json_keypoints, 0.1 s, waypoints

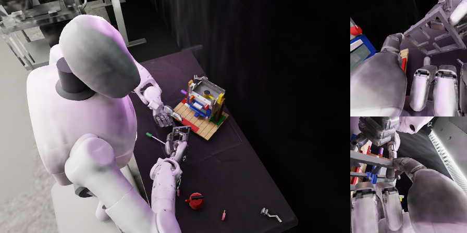R 327 -46 120, 8 99 -9, -92 11 37, 3, tips -43 -88 189, -42 -98 190, -27 -77 96, -7 -80 91, 11 -88 81. L 371 -9 94, 25 -93 26, -29 -32 -90, 61, tips -56 60 196, -55 133 197, -27 77 97, -6 80 92, 12 87 83. Camera 120 -559 1063, 22 52 -83, 92 -40 -1
{"right": {"points": [318.0, -165.3, 130.7, 338.2, -47.4, 115.3, 316.6, -44.9, 124.0], "thumb": [-42.9, -88.0, 189.2], "index": [-42.3, -98.1, 190.1], "middle": [-27.1, -77.3, 96.4], "ring": [-6.6, -79.8, 91.0], "little": [11.0, -87.9, 81.0]}, "left": {"points": [340.4, 103.3, 63.2, 358.7, -21.9, 57.2, 382.3, 4.5, 130.6], "thumb": [-56.1, 60.1, 196.4], "index": [-55.4, 132.6, 197.1], "middle": [-27.2, 77.1, 97.2], "ring": [-6.5, 80.5, 92.4], "little": [12.0, 87.3, 83.3]}}

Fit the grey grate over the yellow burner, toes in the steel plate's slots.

{"right": {"points": [318.5, -164.6, 131.3, 337.0, -46.7, 116.1, 318.6, -44.5, 123.4], "thumb": [-43.0, -87.8, 189.4], "middle": [-27.0, -77.2, 96.6], "ring": [-6.6, -79.9, 90.9], "little": [11.0, -88.0, 80.9]}, "left": {"points": [341.2, 97.5, 62.2, 358.8, -28.3, 54.7, 384.2, -0.7, 130.9], "thumb": [-56.0, 60.1, 196.4], "index": [-55.4, 132.5, 197.1], "little": [12.0, 87.4, 83.1]}}
